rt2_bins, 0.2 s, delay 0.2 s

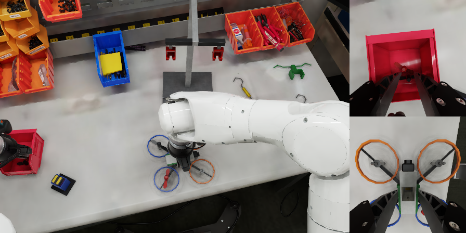R 392 7 41, -1 0 -100, -100 0 1, 39. L 511 504 44, 20 -7 -98, -26 -97 1, 28. Camera 85 87 916, 46 -10 -88, -22 -98 0

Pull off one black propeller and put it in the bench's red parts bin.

0 128 128 128 128 128 128 255 128 128 128 129 128 128 164
